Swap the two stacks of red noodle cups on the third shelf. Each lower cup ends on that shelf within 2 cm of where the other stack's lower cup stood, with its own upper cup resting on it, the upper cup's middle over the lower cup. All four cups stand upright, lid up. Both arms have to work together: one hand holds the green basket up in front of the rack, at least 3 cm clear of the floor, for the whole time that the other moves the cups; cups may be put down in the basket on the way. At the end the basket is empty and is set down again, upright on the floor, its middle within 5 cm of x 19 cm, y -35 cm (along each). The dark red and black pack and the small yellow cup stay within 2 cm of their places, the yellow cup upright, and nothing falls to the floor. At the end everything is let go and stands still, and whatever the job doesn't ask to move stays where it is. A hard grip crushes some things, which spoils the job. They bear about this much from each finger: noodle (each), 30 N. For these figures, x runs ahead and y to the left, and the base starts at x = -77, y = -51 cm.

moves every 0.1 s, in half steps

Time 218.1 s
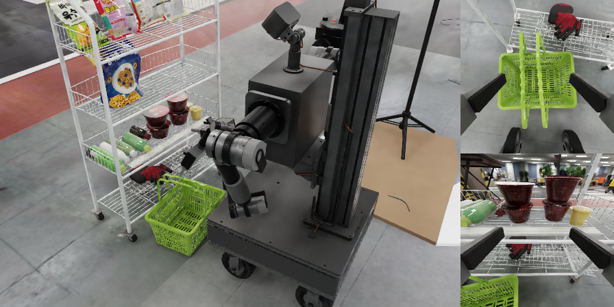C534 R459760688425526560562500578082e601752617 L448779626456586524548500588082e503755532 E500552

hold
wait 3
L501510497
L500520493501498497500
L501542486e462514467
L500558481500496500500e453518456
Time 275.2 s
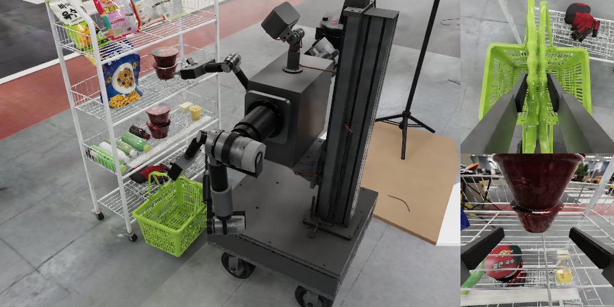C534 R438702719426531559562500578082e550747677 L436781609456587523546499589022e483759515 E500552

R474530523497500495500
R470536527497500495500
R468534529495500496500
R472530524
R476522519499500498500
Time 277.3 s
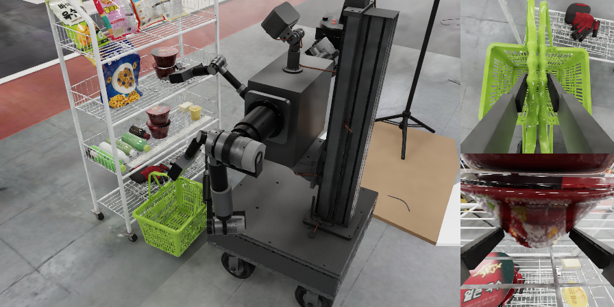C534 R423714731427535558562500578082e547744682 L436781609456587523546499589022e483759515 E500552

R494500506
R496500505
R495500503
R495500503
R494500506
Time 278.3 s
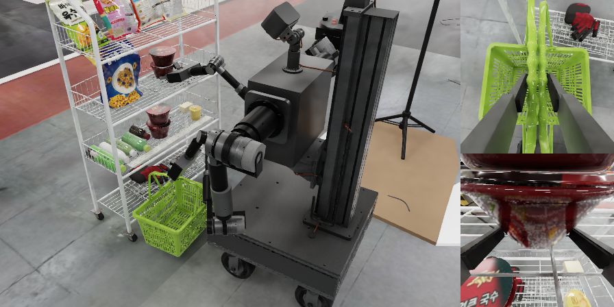C534 R419714734426534558561500579082e546743683 L436781609456587523546499589022e483759515 E500552

R496500505501500502500
R496500505
R495500503
R495498503501500502500
R497498502502500503500
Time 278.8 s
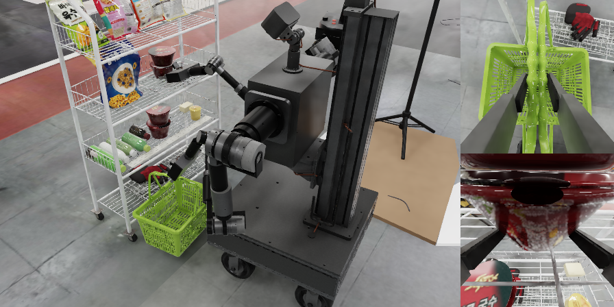C534 R418714735425533558561500579082e546742684 L436781609456587523546499589022e483759515 E500552

R497498502
R495496503502500503500
R496496505
R496498505501500502500
R495496503504500502500
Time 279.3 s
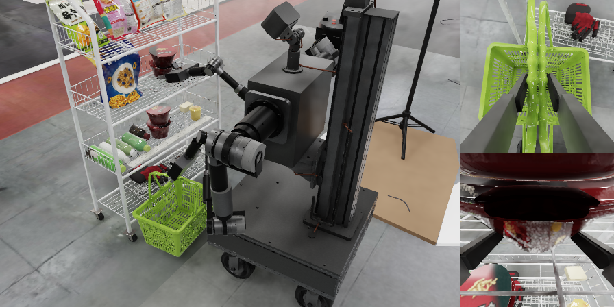C534 R417713736424530558561500579082e546743684 L436781609456587523546499589022e483759515 E500552

R497498502
R497498502
R495496503499500503500
R493496504502500503500
R494496506
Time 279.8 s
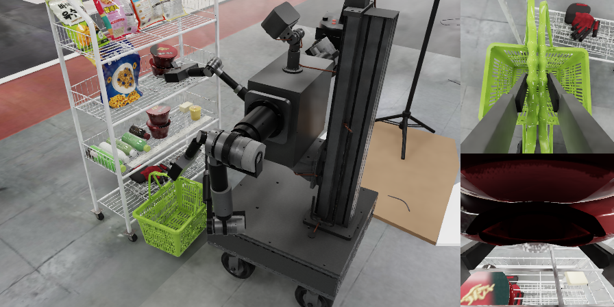C534 R416713737424528559561499579082e546742685 L436781609456587523546499589022e483759515 E500552

R498496504501500502500
R497496502502500503500
R495496503
R495496503501500502500
R495496503502500503500
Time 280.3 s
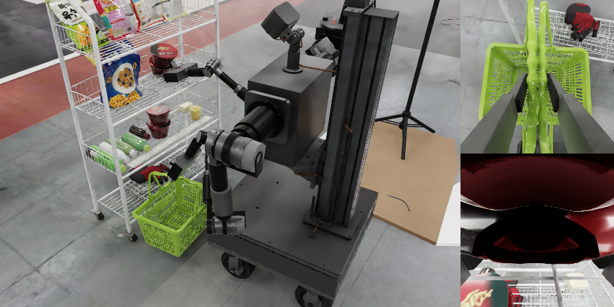C534 R415712738424526559561499579082e546742685 L436781609456587523546499589022e483759515 E500552

R498496504
hold
hold
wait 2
R500498500500500500495
R500500500500500500495
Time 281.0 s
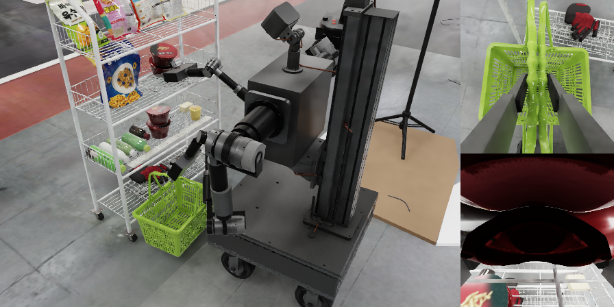C534 R414712738423525559561499579081e546742685 L436781609456587523546499589022e483759515 E500552

hold
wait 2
R500500500501500502508
R502498499
R502494496502502503500
R502492496504502507500
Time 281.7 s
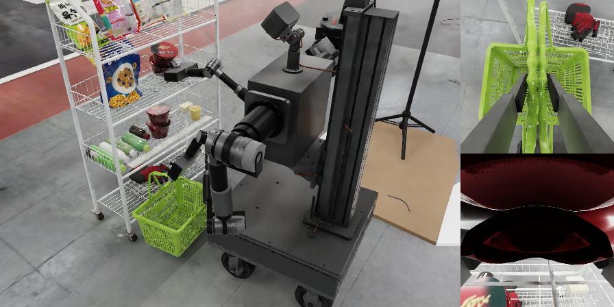C534 R415710738423522560562499579081e547743685 L436781609456587523546499589022e483759515 E500552

R503492493503500505500
R508492493503500505500
R509492492
R509494492501500502500
R506494494
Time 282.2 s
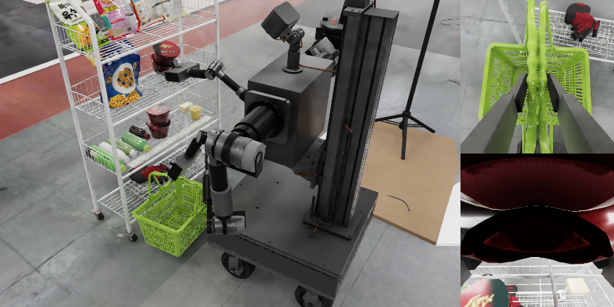C534 R416708737423518561562500579081e549744684 L436781609456587523546499589022e483759515 E500552

R504498495501500502500
hold
hold
hold
hold
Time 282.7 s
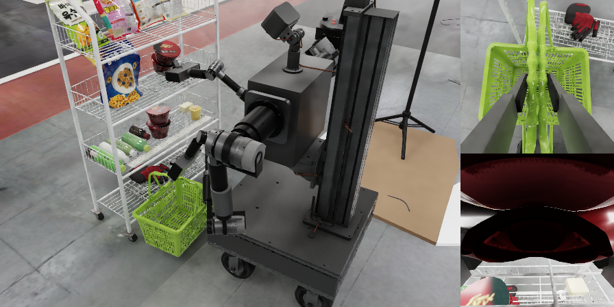C534 R417708736423517561562500579081e549745683 L436781609456587523546499589022e483759515 E500552

hold
R505496497
R511492491
R522486482
R531482474
R538484466501502502500
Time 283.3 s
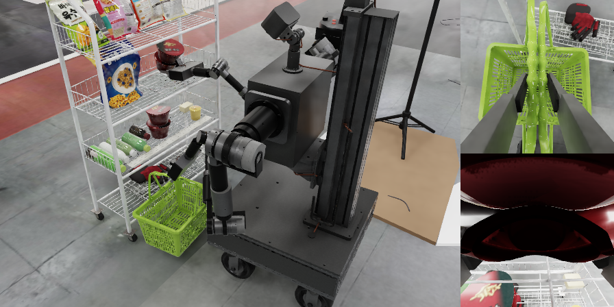C534 R421705733423517561562501578081e550746682 L436781609456587523546499589022e483759515 E500552

R543488463
R553494452500502500500
R563496446502504499500
R564496440500504500500
R566498439500504500500
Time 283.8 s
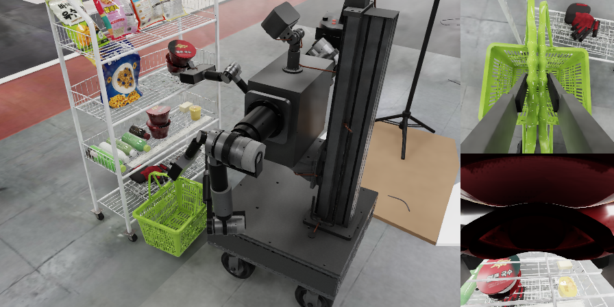C534 R437702720425516564565500576081e557752673 L436781609456587523546499589022e483759515 E500552

R568498438500504500500
R569498440500504500500e535520442
R569498440500504500500e538518442
R568500438497504499500
R564504443
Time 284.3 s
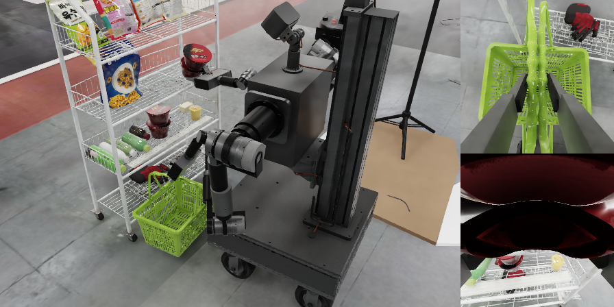C534 R457701702428517568568500573080e569756657 L436781609456587523546499589022e483759515 E500552

R559508446500502500500
R549524457500504500500
R538544463
R529556475498502497500
R523566484e566504524
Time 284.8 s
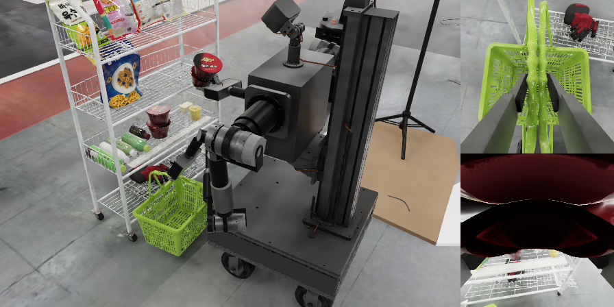C534 R468710693430517569570500571080e589754638 L436780609456587523546499589022e484755514 E500552

R512582493e559512539 L500510500
R504588500502502499500 L499512503
R503594501 L500508500
R502592499 L500504500
R503594501
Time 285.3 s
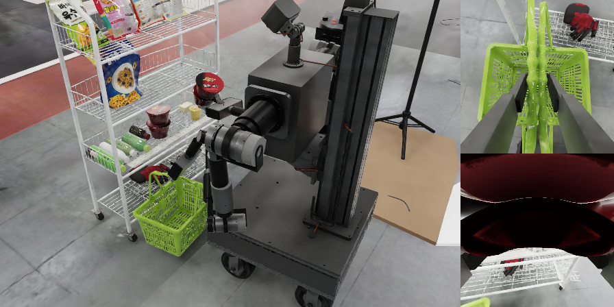C534 R469731693431516570571500570080e602756643 L436781609456587524546499589022e484755513 E500552

R503594501502502499500
R503592501
R501592502
R493580511499502498500
R486570515
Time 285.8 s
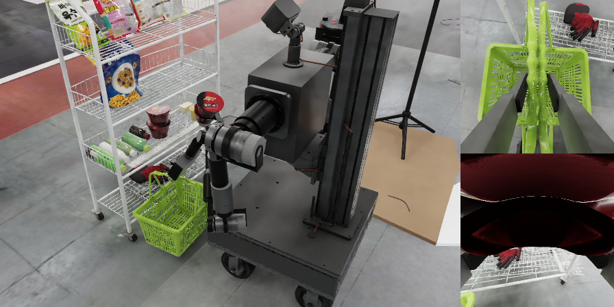C534 R468758694432517572573500569080e607756646 L436781609456587524546499589022e484755513 E500552

R473552525
R465540535
R452526548
R441514557500502500500
R437506562
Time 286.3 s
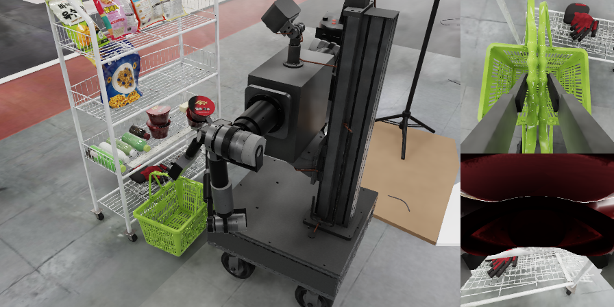C534 R456767706433517572573500568080e596757654 L436781609456587524546499589022e484755513 E500552

R433504564501502502500
R435504563
R437504562
R445508556500502500500
R452508552
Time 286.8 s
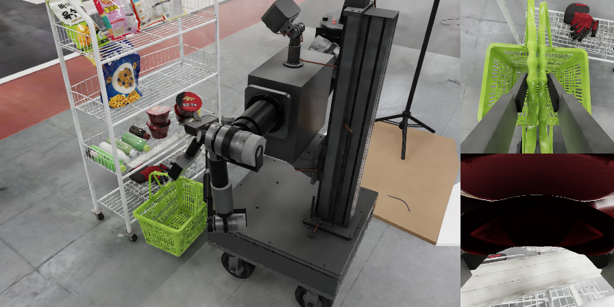C534 R441770721434517573574500567080e581756662 L436781609456587524546499589022e484755513 E500552

R457510549
R460512550501500497500
R469514537498500497500
R479514527495500496500
R485520518493500492500
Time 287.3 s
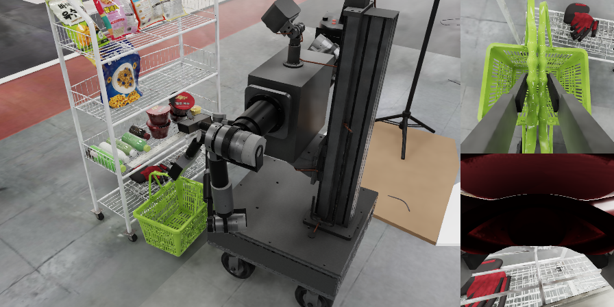C534 R432775732434521572574500568080e570753668 L436781609456587524546499589022e484755513 E500552

R489524513489500490500
R495518508486500488500
R498512504486502488500
R498510501485502486500
R498506501485500486500
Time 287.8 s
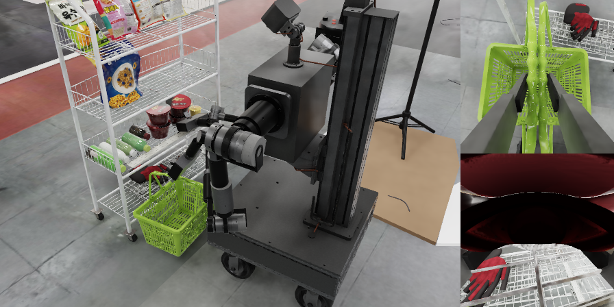C534 R431780733439539568574499567080e566751669 L436781609456587524546499589022e484755513 E500552

R497504502487500489500
R498506501487500489500
R500506500490500492500
R499506503494500494500
hold
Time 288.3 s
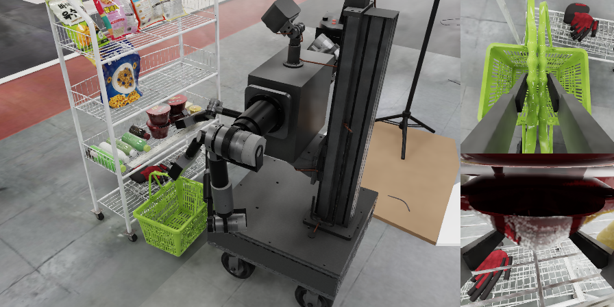C534 R430781733441549565574500567080e562749671 L436781609456587524546499589022e484755513 E500552

hold
hold
hold
R502500499500500500514
hold
hold
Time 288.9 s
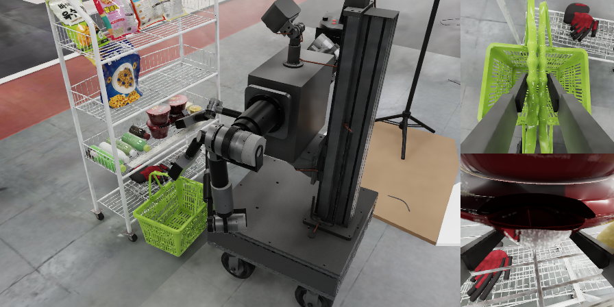C534 R430781734442549565574499567081e562749671 L436781609456587524546499589022e484755513 E500552

hold
hold
R503498498
R506498494
R510492489
